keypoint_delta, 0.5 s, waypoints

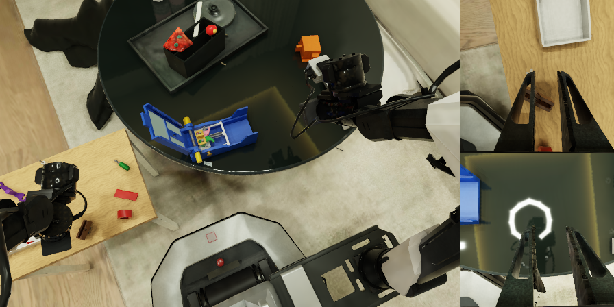R 190 585 334, -22 81 55, 93 0 37, 25. L -396 647 51, -51 86 -4, -26 -11 96, 20. Camera 742, 0 94 34, 100 0 0

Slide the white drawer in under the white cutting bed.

R501501500504499501496499497 L452560514473480450487471445
